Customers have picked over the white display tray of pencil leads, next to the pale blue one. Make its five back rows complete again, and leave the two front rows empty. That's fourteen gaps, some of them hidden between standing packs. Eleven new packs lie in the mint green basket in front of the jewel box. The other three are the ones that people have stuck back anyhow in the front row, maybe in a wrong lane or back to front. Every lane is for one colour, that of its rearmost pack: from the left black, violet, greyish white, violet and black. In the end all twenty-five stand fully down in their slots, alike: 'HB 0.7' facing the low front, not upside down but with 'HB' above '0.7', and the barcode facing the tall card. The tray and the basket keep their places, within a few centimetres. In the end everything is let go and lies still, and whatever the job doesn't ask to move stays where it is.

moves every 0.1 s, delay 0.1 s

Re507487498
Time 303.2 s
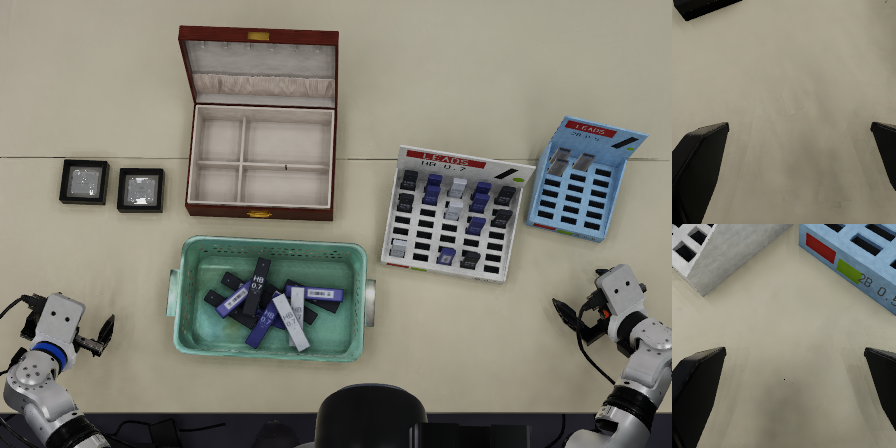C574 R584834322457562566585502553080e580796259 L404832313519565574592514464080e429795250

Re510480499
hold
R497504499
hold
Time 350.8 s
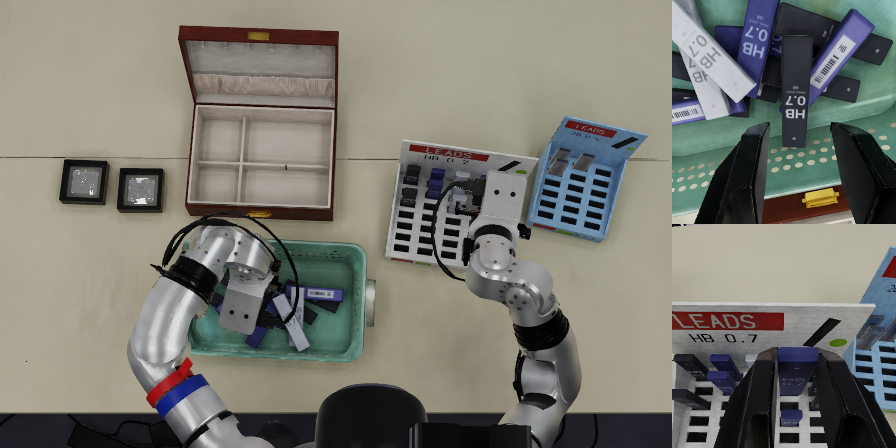C574 R548796353518550585598495482019e566793284 L467824323496600502404496527034e445772292

hold
hold
R500501500 L500503500
R500502499500500499490 L500506500
R500504499 L500509500
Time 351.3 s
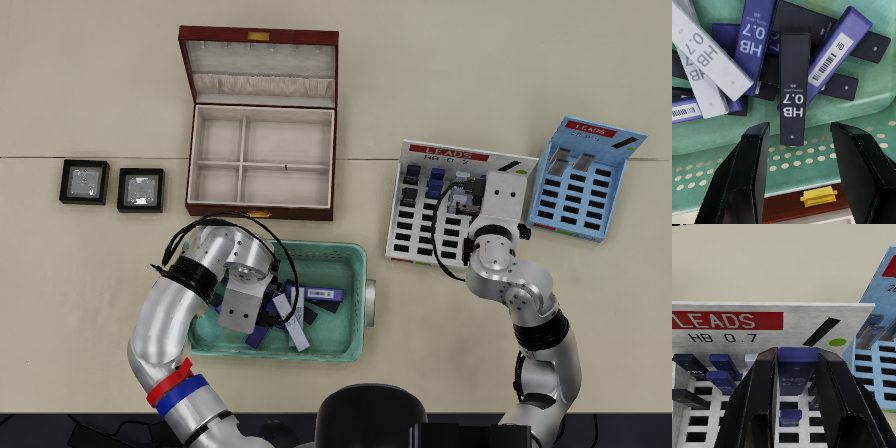C574 R549797353518550585598494482019e566794284 L467824324496600502404496526034e445773292

R499505500 L501510499
R499506500 L501509500
R498507500 L501509500
R497505500 L501507500
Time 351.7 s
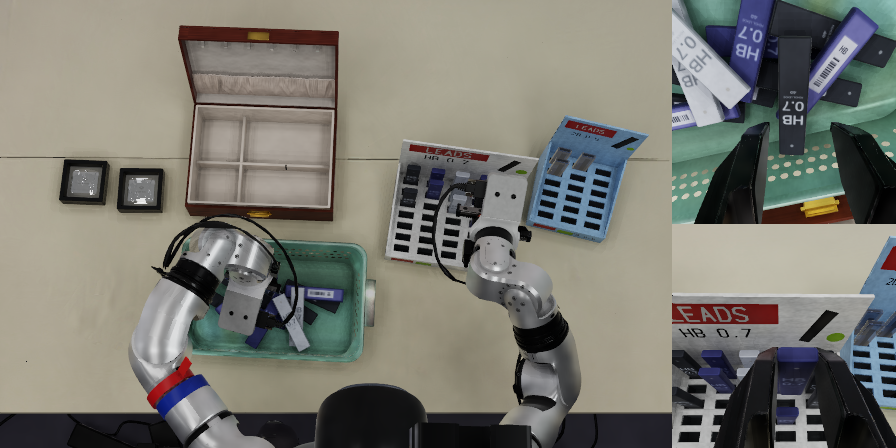C574 R549799352519550584598494481019e566795283 L467827324496600502404496527034e445774292

R497504500 L501506499
R497506500 L501506499
R498506500 L501507499
R498506500 L501507499
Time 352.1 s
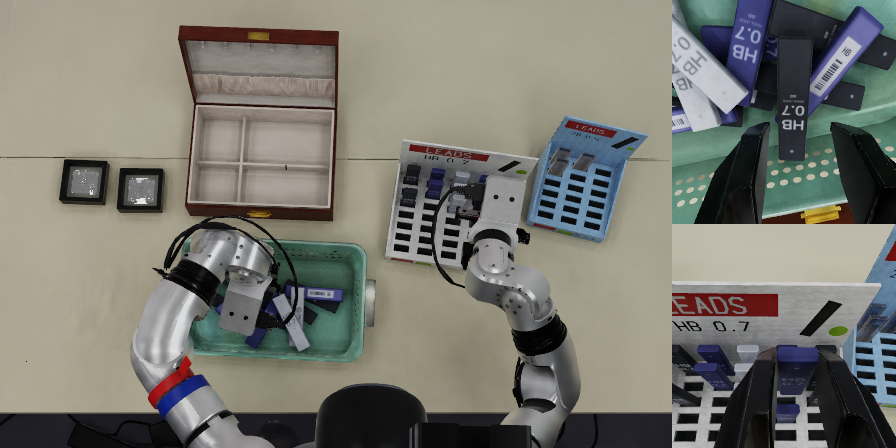C574 R549802352519550584598494481019e566796282 L467829324496600503404496527034e445775292

R498506500 L501507499
R498506500 L501506499
R497506501 L501506499
R497506500 L501507499
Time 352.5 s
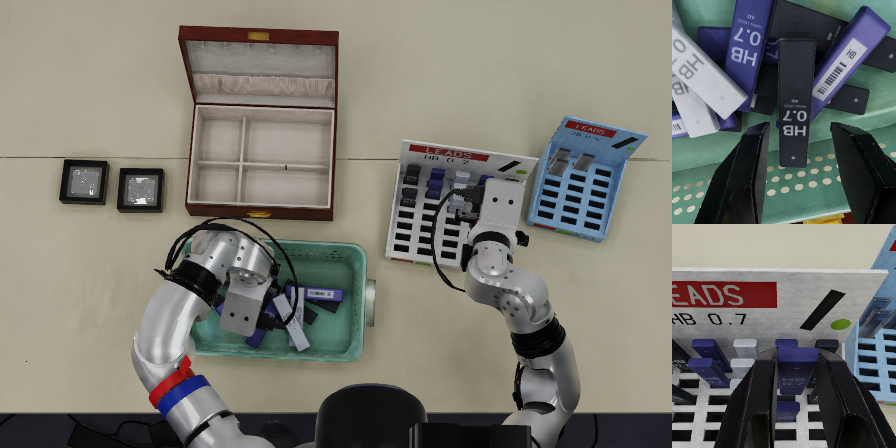C574 R549804352519550584598494481019e566797281 L467830324496600503404495527034e445776292

R497506500 L502507499e500498500
R498506500 L501506499e500497500
R497506500 L499506498
R497506500 L499505497
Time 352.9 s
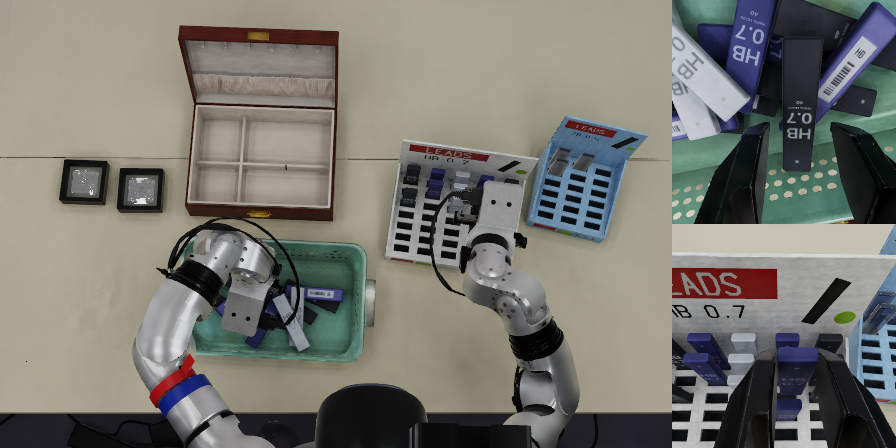C574 R549807352519550584598494481019e566798280 L467832324497600503404496527034e445776292

R497506500 L500504498
R497507500 L499505498
R498507500 L499505498
R498506500 L500504498
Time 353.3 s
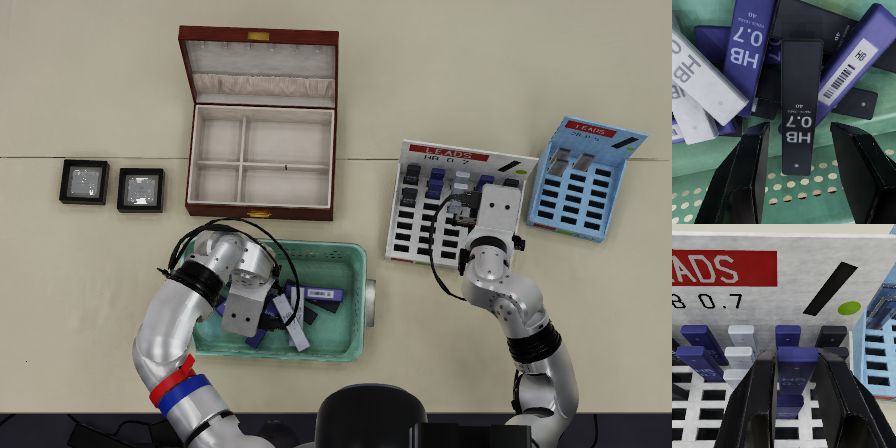C574 R549810352519550584598494481019e566800279 L467832324496600503404496527034e445776292

R498506501 L501504498
R498505500 L501504498
R498506500 L501504498
R498507500 L501503499
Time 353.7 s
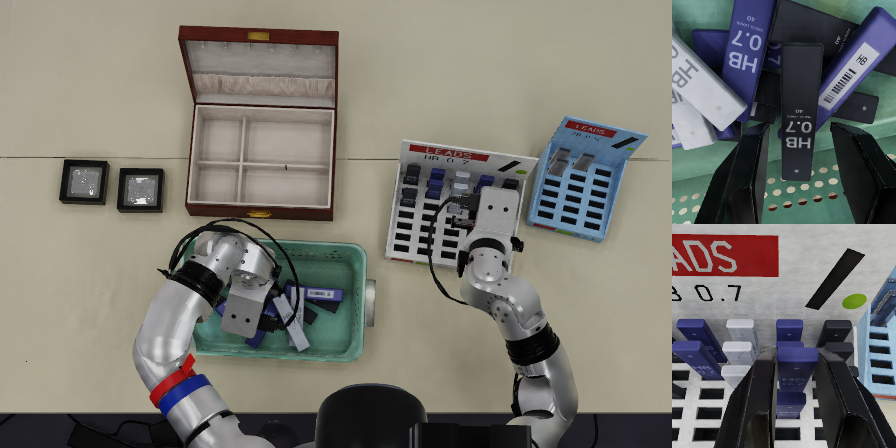C574 R549811352519550584598494481019e566801278 L467833324496600502404496527034e445777292

R498507500 L501503499
R499506500 L500503499
R499506500
R498507501
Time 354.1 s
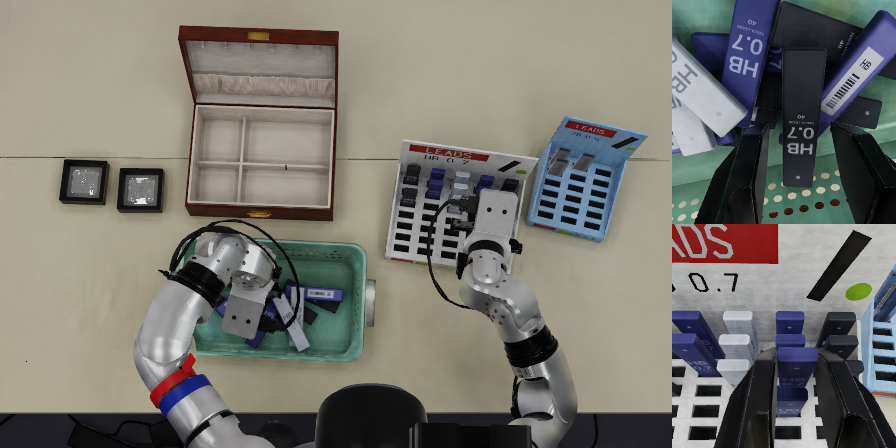C574 R549814352519550584598494481019e566801277 L467834324496600502404496527034e445777292

R498508501 L500501500
R498509501
R499508501 L500501500
R499505501
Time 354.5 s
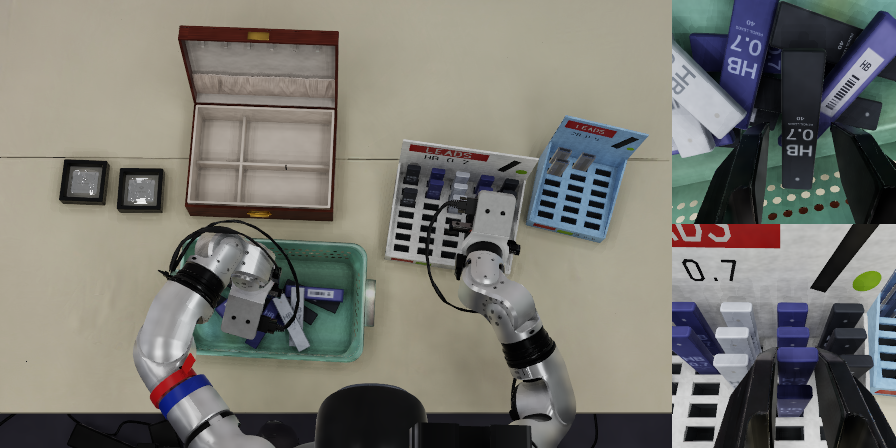C574 R549816353519550585598494481019e566802277 L467834324496600502404496526034e445777292

R499502500
hold
hold
hold
R498501500499500500514 L500500500501501500474
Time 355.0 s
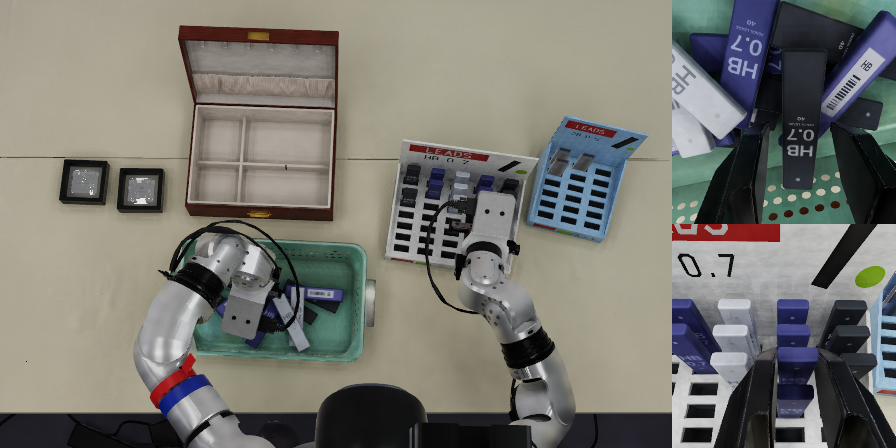C574 R549817353519550584598494481019e565802277 L467834324496600502404496527034e445777292

R499500500499500500509 L501500500501501500474
R499501500499499500505 L500500500500500500487
L499500501500500500490
L499500500500500500490
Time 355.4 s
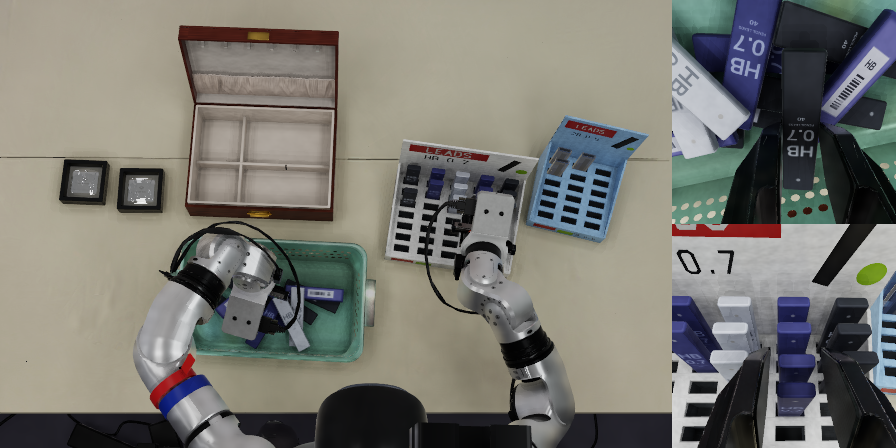C574 R549817353519550584598494482029e565802277 L467834324496600503404496527019e445778292

L500500500500501500490
hold
hold
hold
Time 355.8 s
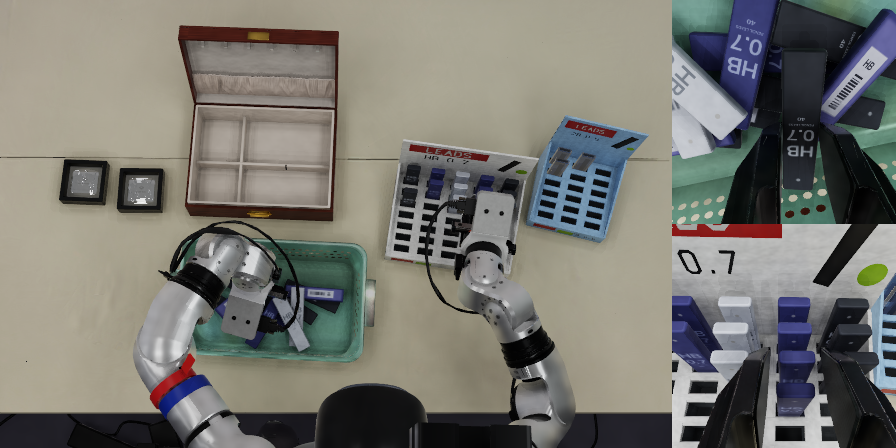C574 R549817353519551584598494482029e566802277 L467835324496600503404496527019e445777292

hold
R499488496 L501488500
R499477492 L500477500
R493461500502500497500 L511464507507499498490
R489452509504499494500 L520458513515498497490
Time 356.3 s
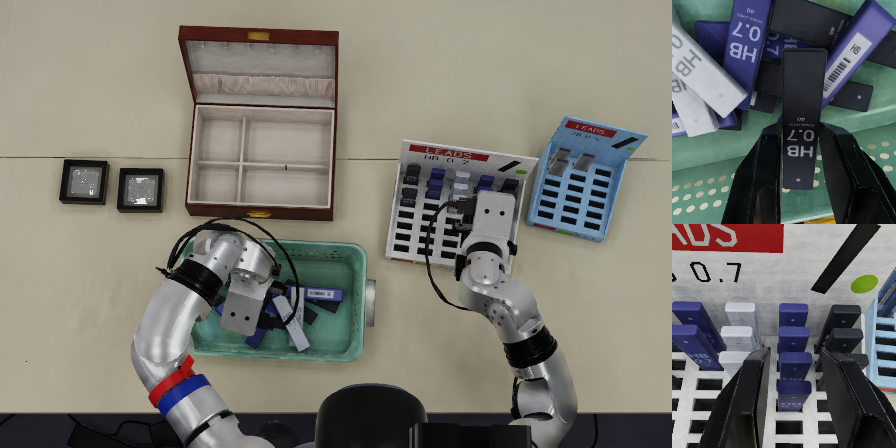C574 R548810352519550585598492482029e565799280 L468827325496600506404495527019e445774292

R484449519504499491510 L536455525527497495490
R483452523502499490510 L545455533534497494490
R480452522501495491506 L551453539540496493490
R479453519499491493500 L550451543543495494490
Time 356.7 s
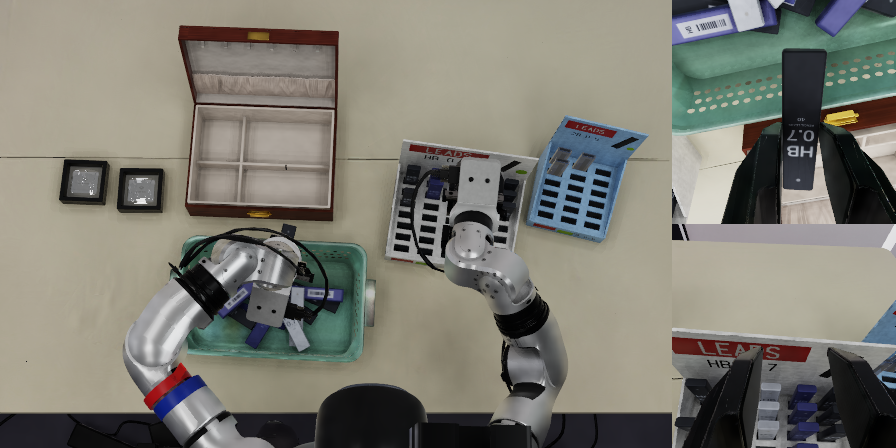C574 R541788360521540589597483485038e560787290 L482812334502591541403492522019e446770292

R474453509496483501500 L550449543543495493490
R470454501493477508500 L548447544544495493490
R463464489488483511500 L545446544544495493490
R458471482485493512500 L544446543544495493490
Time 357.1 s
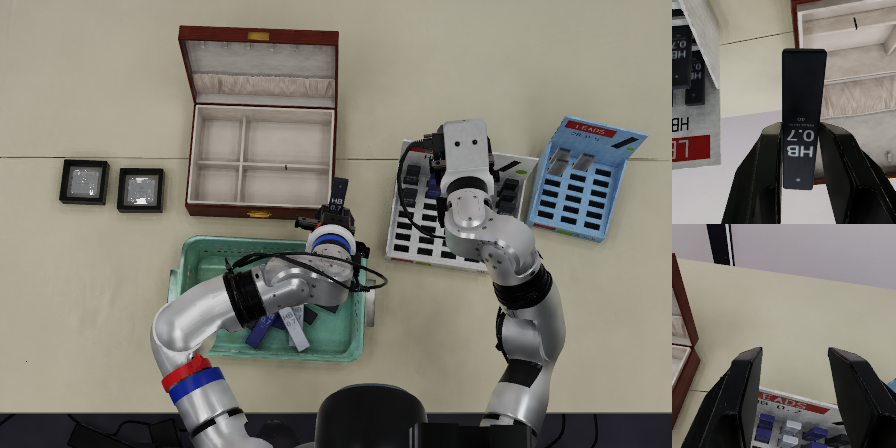C574 R532768362500544590599487506038e554771296 L502797347508560580402492516019e455772297

R456486480483502509500 L536451539539494494490
R462494481483508506500 L530455535536494495490
R475505495488509504500 L522463528529495496490
R486512507492506503500 L517469523524496497490
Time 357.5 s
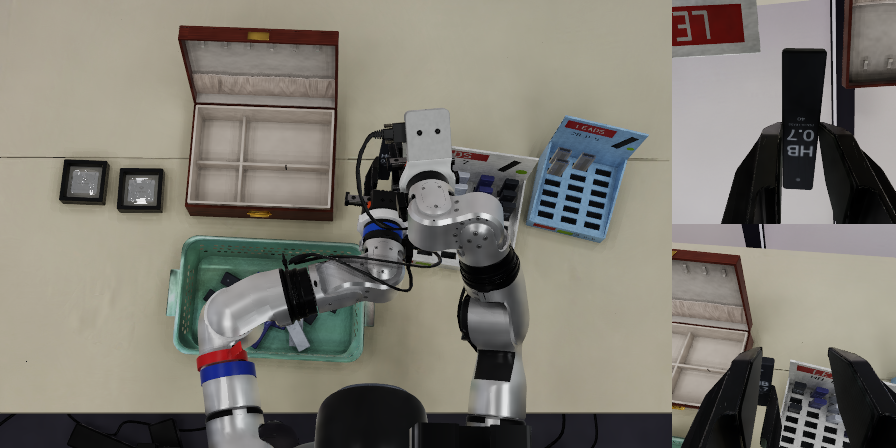C574 R515764356497559581600498505038e543762298 L516784357507523597401494509019e467775300

R497511510497504500500 L508479514515497498490
R499506505 L502487507508498499490
R498501501 L499492502504499500490
R498500500 L501493500
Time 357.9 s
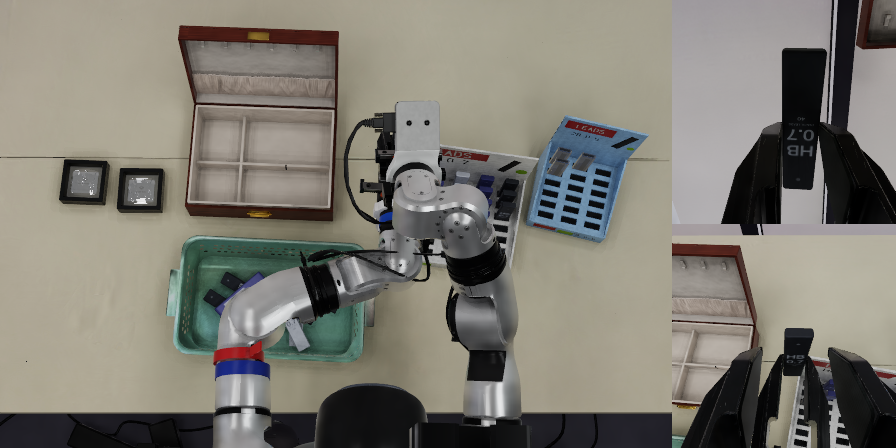C574 R515766359500561579600499501038e540761297 L517780360504512599400495505019e473775300

L502493500
L502494500
L501496500
L501497499
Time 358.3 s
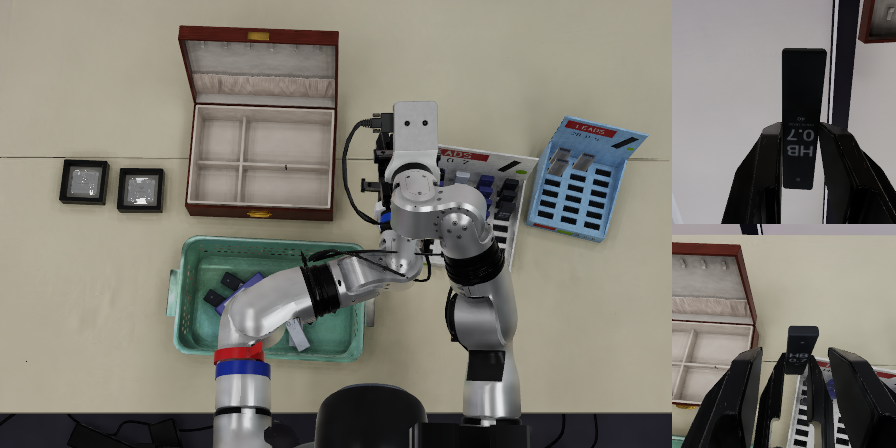C574 R515767359500561579600498501038e540761297 L517779360505510599400495505019e473775300

L500499500
L500499500
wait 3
R503507507502500502500
R506514513503500503500
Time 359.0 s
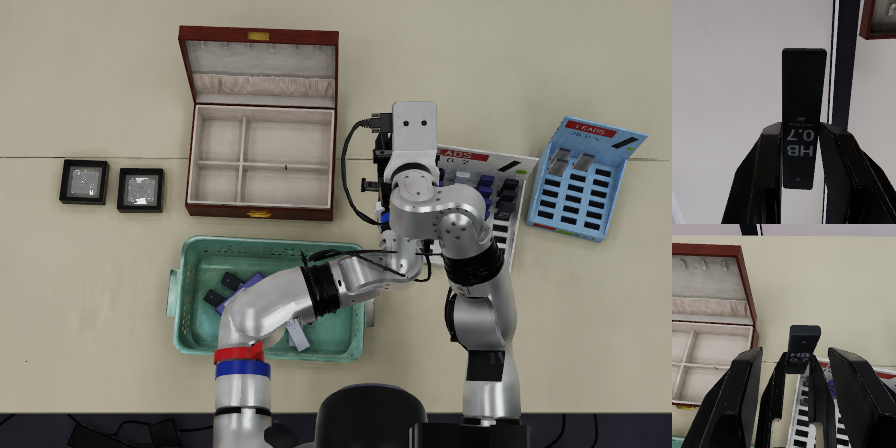C574 R515767359500561579600499501038e540761298 L518779360505510599400495505019e473775300

R505515516503500502500
R503511516
R502507511
R503504506
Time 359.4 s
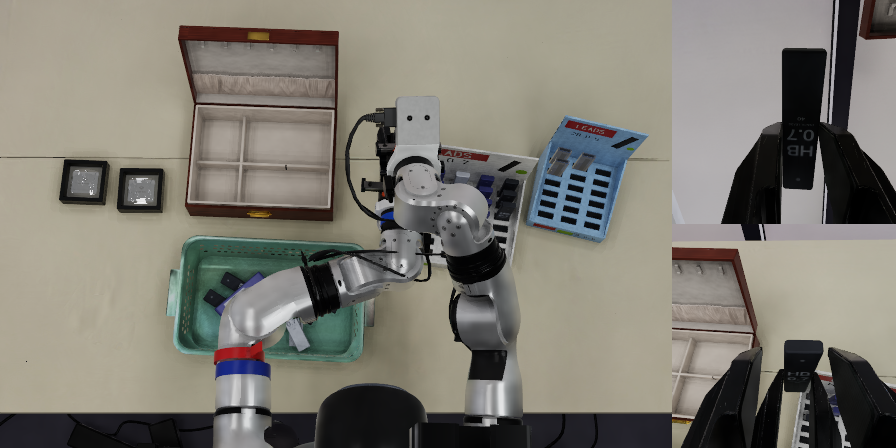C574 R516772364499559581600500501038e541763298 L518779360505510599400495505019e473775300

R501501502500501500471
R501500500500500500471
R501499500500500500484
R500500500500500500491
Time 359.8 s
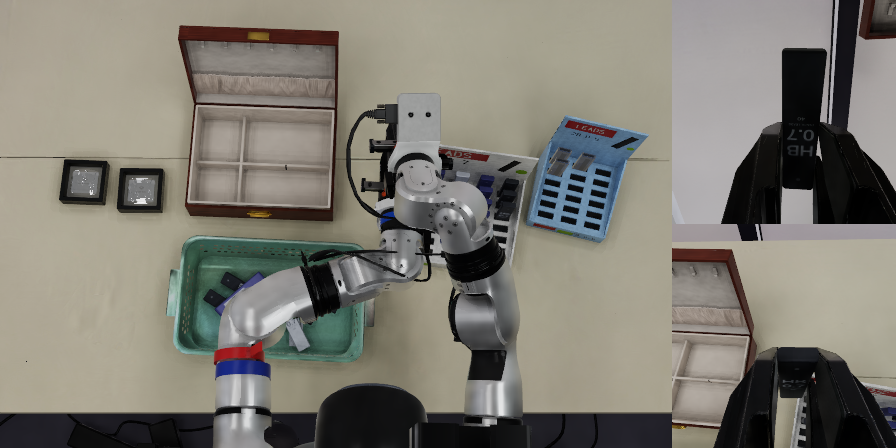C574 R516772365499559581600500501019e541763298 L518779360505510599400495505019e473775300

R500500500500500500491
R500500500500500500491
L500501500500501500540
L500501500500501500540
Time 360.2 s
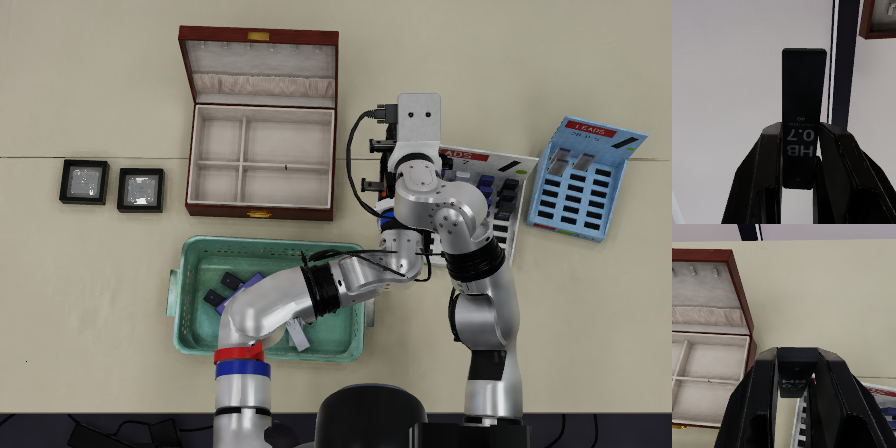C574 R516772365499559581600500501019e541763298 L518779360505510599400495505030e473775300

L500500500500500500540
L499501500500499500520
L499501500500500500507
hold
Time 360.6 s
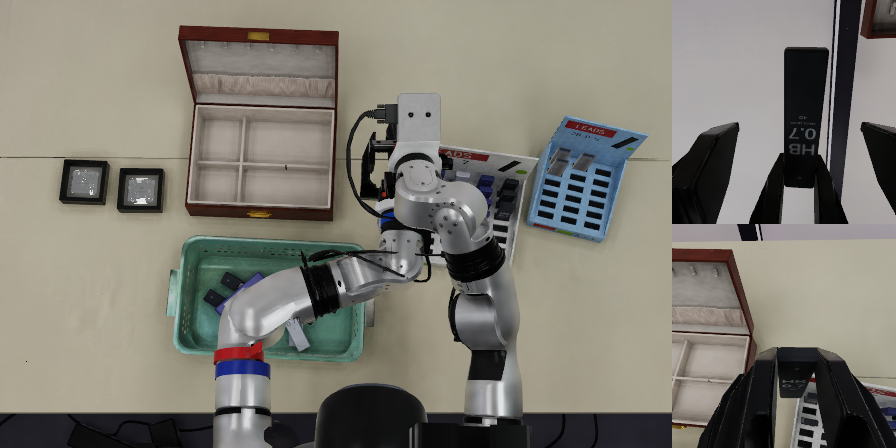C574 R516772365499559581600500501019e541763298 L518779360505510599400495506069e472775300

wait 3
R500500500
R500499500 L498500487499499499500
L497500474498498498500
L491506470489493490500
L486513473482489483500
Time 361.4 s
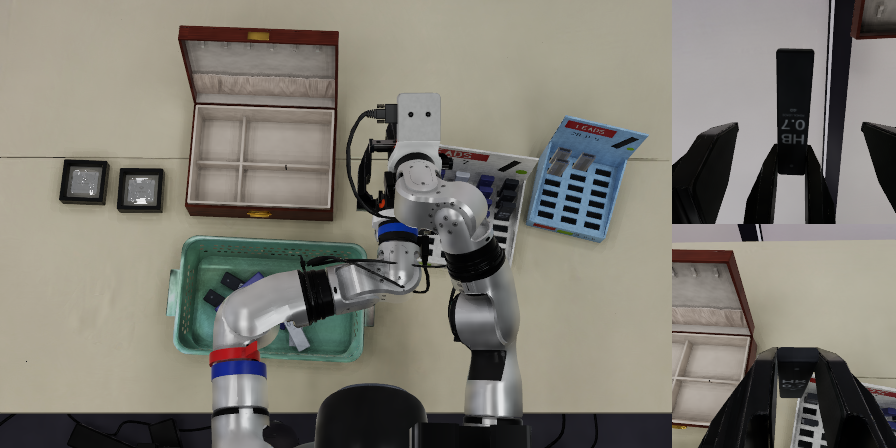C574 R516772365499559581600500501019e541762298 L516779354502513599400498502069e470774300

R503500503499499499490 L479519475476485477500
R505500506498498499490 L476521475474483475500
R511499496494497496490 L475525474472482475500
R517499484491496494490 L474535473469480475500
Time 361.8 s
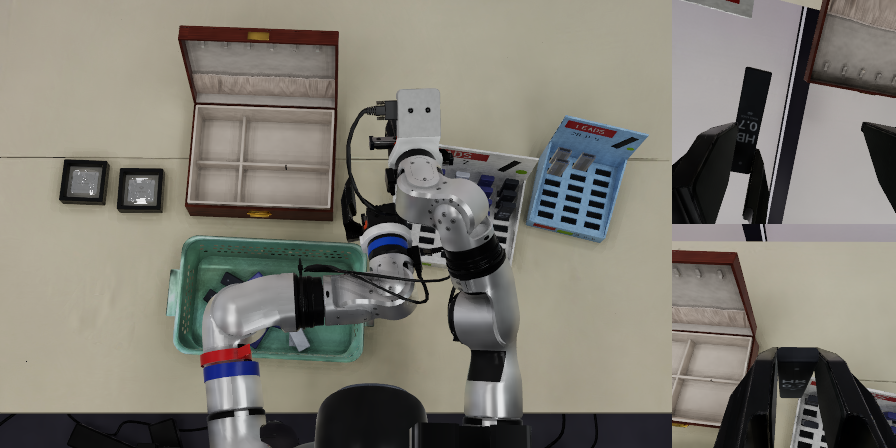C574 R517771365498561579600499503019e542759297 L508782346492540591405524481069e467768300

R520502477488493497490 L473537473468480476500
R518503476487491501490 L474530473470481476500
R509514495493496508490 L476526473471481475500
R502528513499502513490 L479523473472482474500
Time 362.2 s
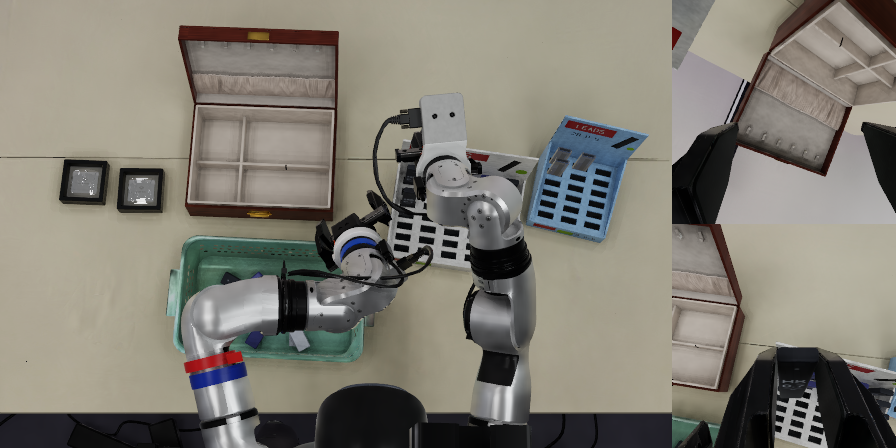C574 R524773359494571571600498510019e545760296 L496793339488573567422535448069e460763298

R497533515508508508490 L480522473473482475500
R497527508515512500490 L481520473473483475500e472505489
R492517499517511497490 L482519473473483474500e471505486
R491510496518511497490 L482519472473483474500
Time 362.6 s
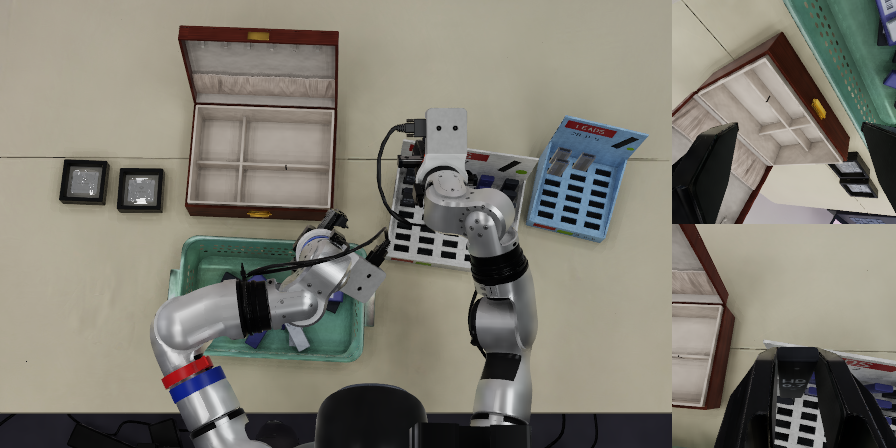C574 R524788362501564577600500498019e548775297 L486801331499593538448532420069e450767294

R496509497515510496490 L484519472473483474500
R498510497513510495490 L485516474475484475500
R499508498511508496490 L488512479478486477500
R499509498509507497490 L490509482481488479500e482502481
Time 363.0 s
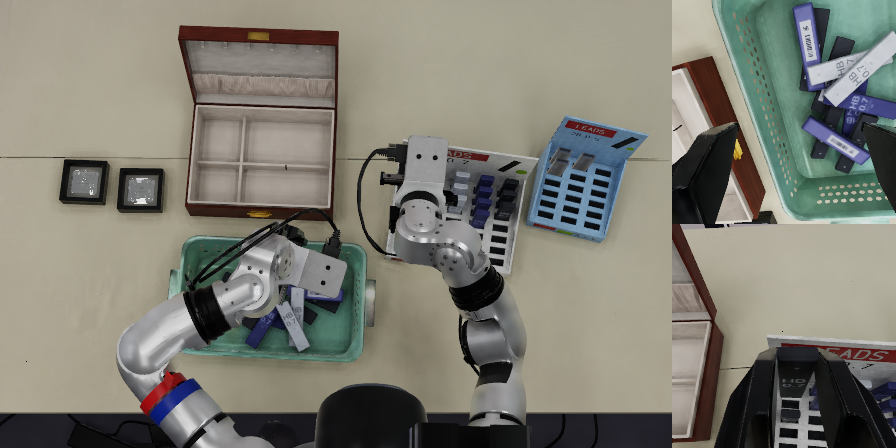C574 R522793361513551585599496487019e547787295 L478810322520598508476513404069e440770288

R500504499506505498490 L493506486486491483500e486497484
R499501499503502499490 L494506487487493486500
L500505491491497491500
L502501496496499495500
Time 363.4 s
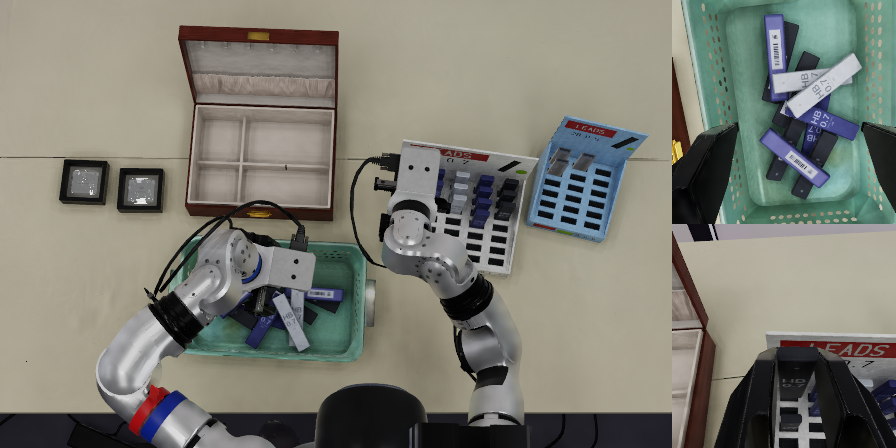C574 R522793361517547587598494484019e547790294 L474813318534594496487501401069e436771284

L503498499
L502499499
L502499499
L502499499
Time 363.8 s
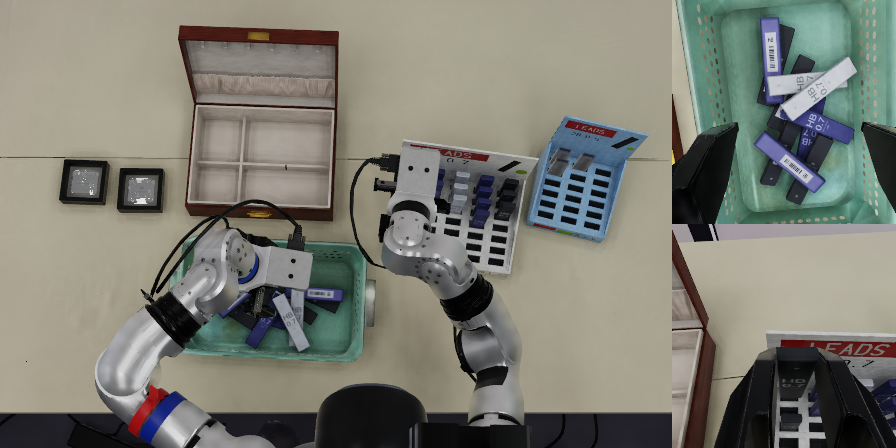C574 R522794361517547587598494483019e547790294 L474812318535593496487501401069e435771283

hold
hold
hold
hold
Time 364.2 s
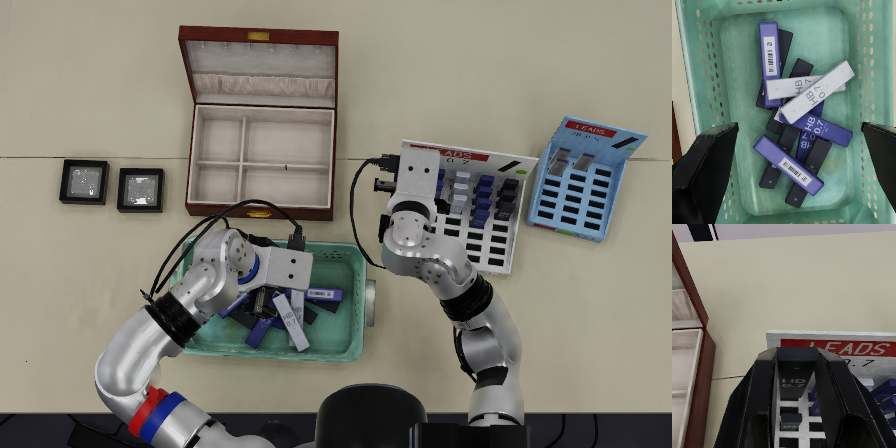C574 R522794361517547587598494483019e547790294 L475812317536593496487500401069e435771283

R501503501 L501504497502506503464
R502507501500501500490 L502507494504512507464
R501506501 L504513490507521513478
R500503500 L505517489509527516500
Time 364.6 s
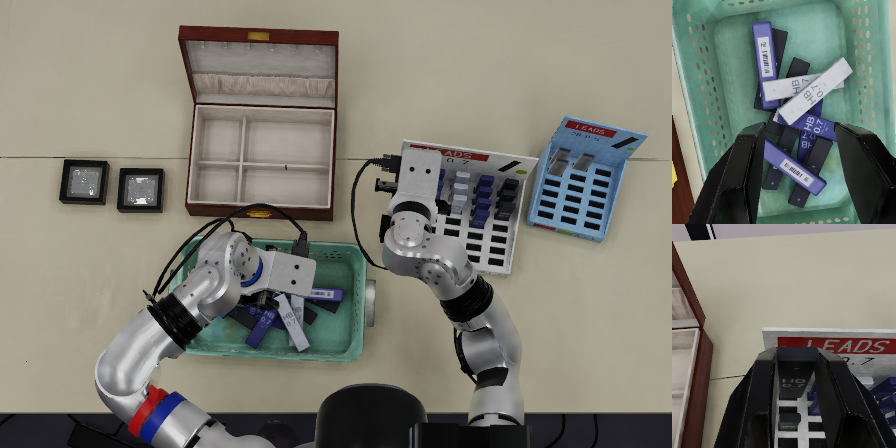C574 R523795361519547586598494482019e547791294 L476814316530595496476503403034e436771284

L507519487510532518500
L506520486511534520500e509494511
L506520486511535520500e512493512
L505522485510534520500
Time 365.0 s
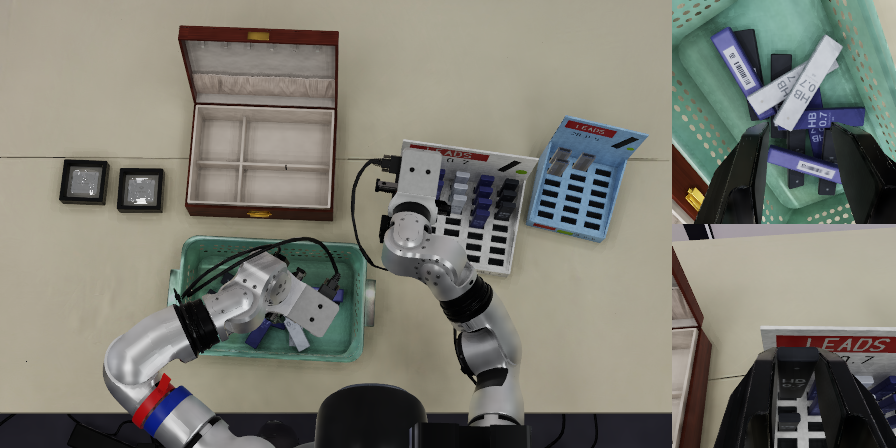C574 R523795361519547586598494482019e547791294 L479819312509600502439507421034e439771287

L505522486509530518500
L504517489509527516500
L502513492507521513500
L501510494506517511500
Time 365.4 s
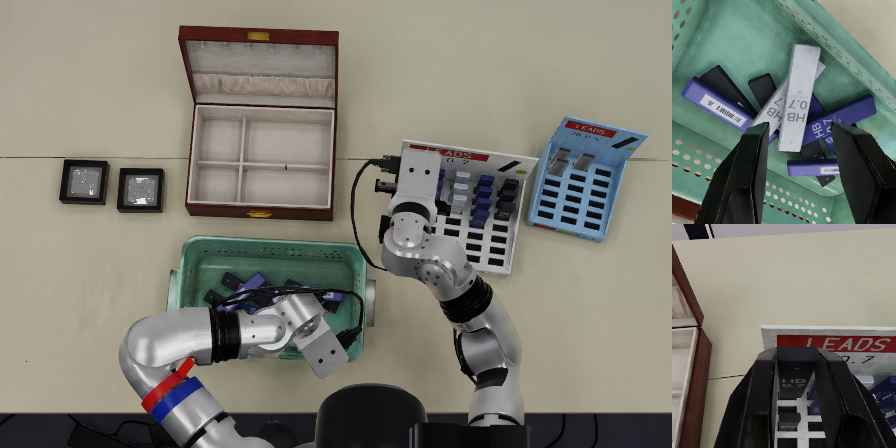C574 R523795361519547587598494482019e547791294 L482825307493599511415500447034e443770291

L500506497504510506500e509493506
L500503499502505503500e506492504
L498503498
L498504496
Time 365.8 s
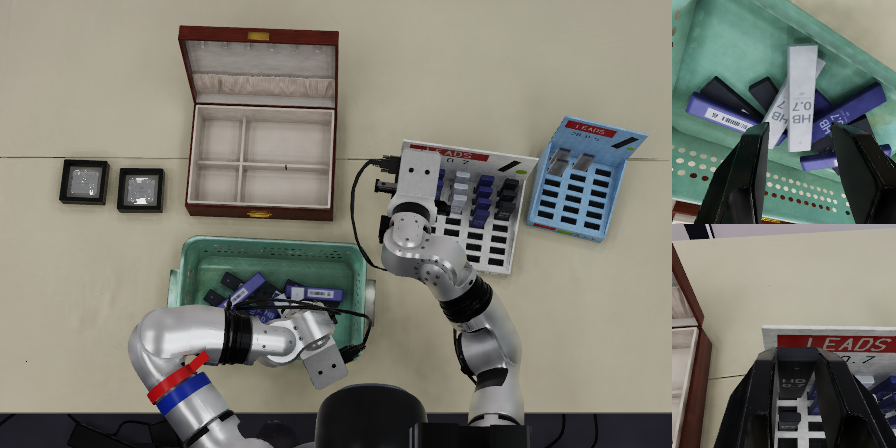C574 R522795361518547587598494482019e547791294 L482826307490598516411498454034e446769292

L499502498
L499501498
hold
hold
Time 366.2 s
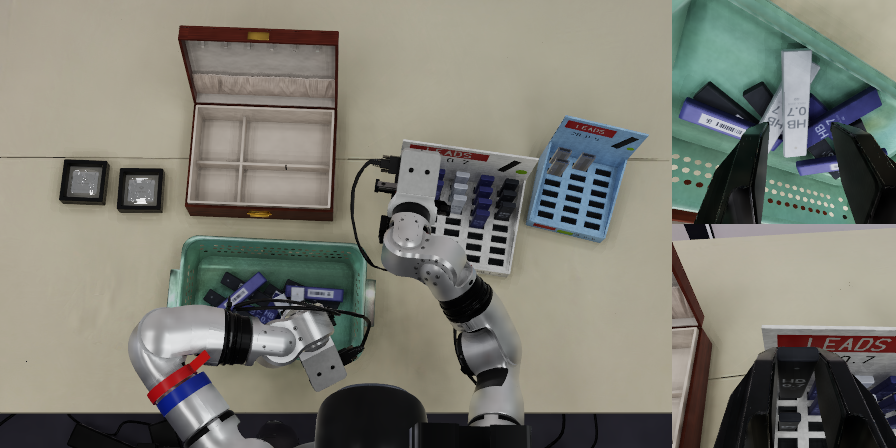C574 R522795361518547587598494482019e547791294 L482826307489598515411497454034e446769292

hold
hold
R500501500 L500503500501500499500
R500502500 L500506501502500498500
R500504500 L500508501502501497500
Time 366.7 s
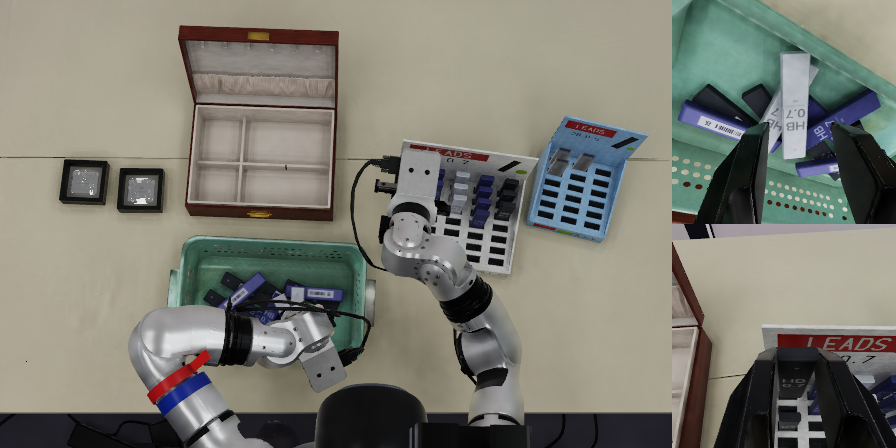C574 R522796361518547586598494482019e547791294 L482827306490598515411498454034e445770292

R500506500 L499507502503501497500
R501507500 L498507502503500497500
R500507500 L498507501503500497500
R500505501 L499505502502500497500
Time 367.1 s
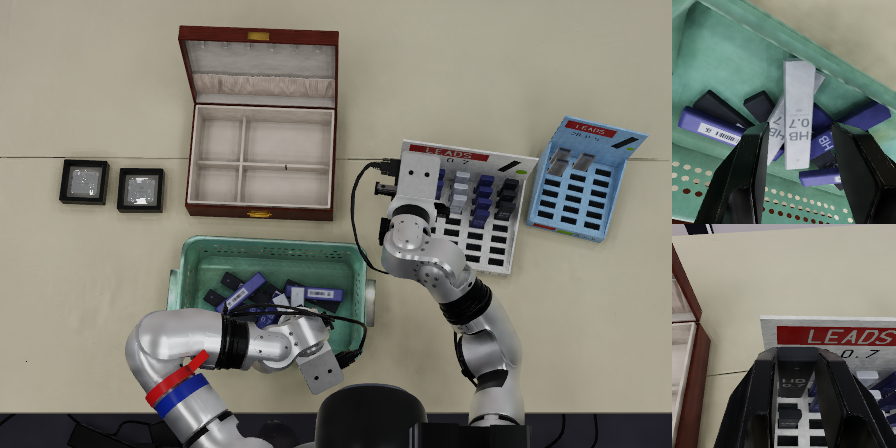C574 R522799361518547586598494483019e547793293 L482830307494598518411503455034e444771292

R500505501 L499504501
R500507500 L499505501
R501507500 L498505501501500499500
R500506500 L498505501
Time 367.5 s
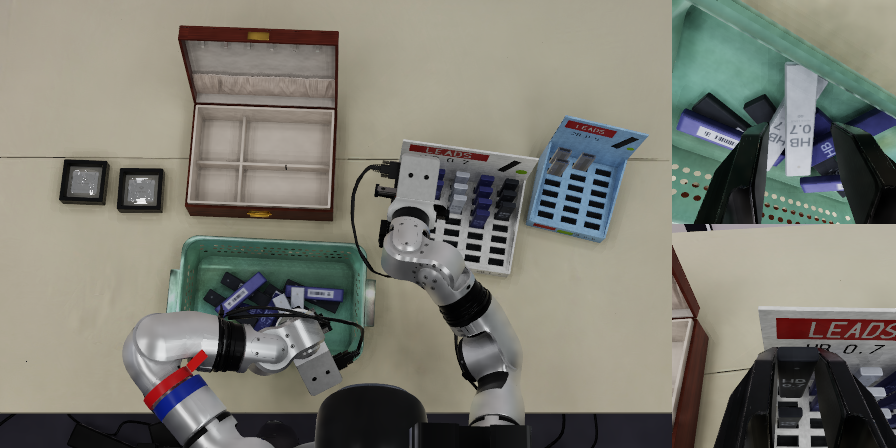C574 R523801361518547586598494482019e548794292 L481831307496598519411505455034e443772291

R499506500 L499505501
R500507500 L499505501501500499500
R499507500 L499505501
R499507501 L499505501
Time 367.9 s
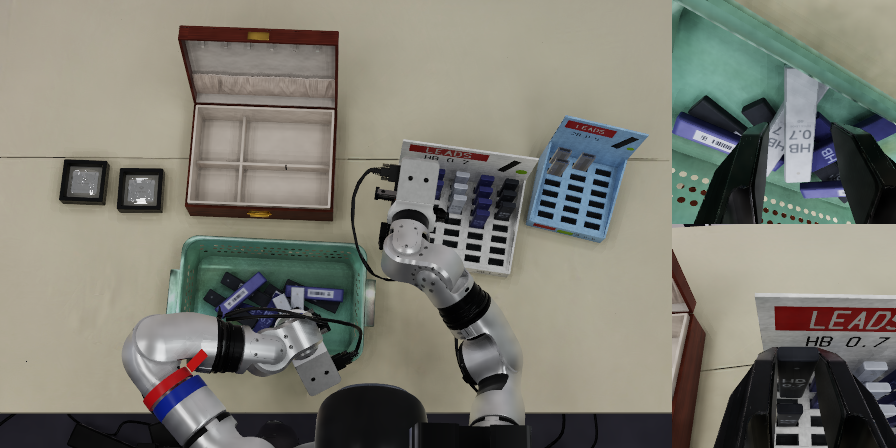C574 R523803360518547586598494482019e548795291 L481833307497598519411506455034e443773291

R499506501 L499504501
R500507500 L499504501501500499500
R501509500 L500504501
R501508500 L499504501
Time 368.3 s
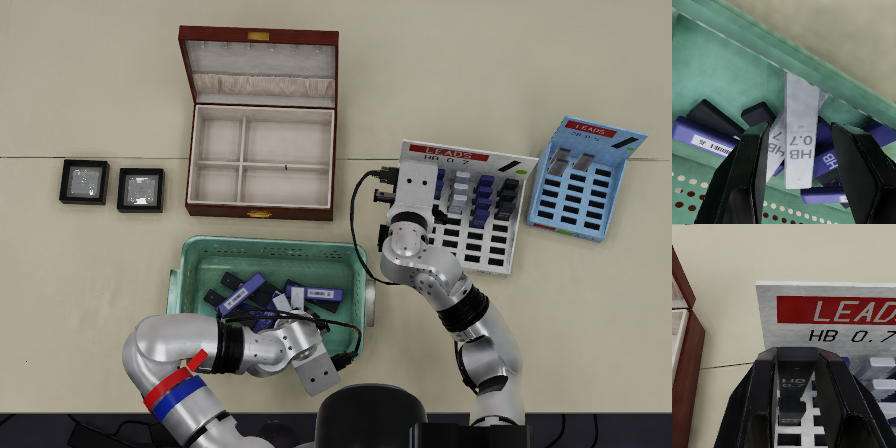C574 R523806360518547586598494483019e548796291 L481834307498598520411507455034e443773291

R500507501 L499503501
R500508501 L499503500
R501508500 L500503500
R501508500 L500503500
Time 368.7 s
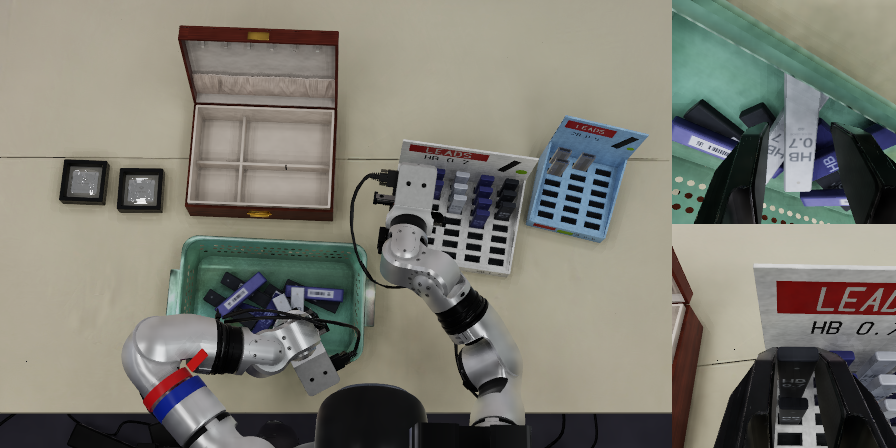C574 R523808361518547587598495482019e548798290 L481835307498598520411507455034e443774290

R500508500 L500503500
R500506501 L499502500
R500507500 L499502500
R501508500 L499503500
